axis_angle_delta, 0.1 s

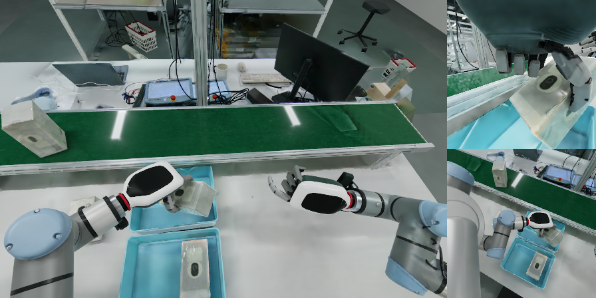R 439 -209 225, 62 53 -58, -6 77 64, 91, tips 38 56 200, 45 164 207, 32 113 125, 3 132 143, -23 143 118. L 387 144 184, -1 -48 -88, 96 -25 13, 83, tips -27 67 201, -34 165 208, -19 114 125, -3 124 104, 16 127 84. Camera 152 28 825, 55 -3 -83, 3 -100 6

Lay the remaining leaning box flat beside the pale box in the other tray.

right position: 0.0 0.0 0.0; gripper: 9.6; thumb: 0.0 0.0 0.0; index: 0.0 -0.1 0.0
left position: -5.2 1.7 3.1; rotation: 0.45 -0.30 -0.84 20.1; gripper: 3.7; thumb: 0.0 -0.1 0.0; index: 0.0 0.0 0.0; little: 0.0 0.0 0.0
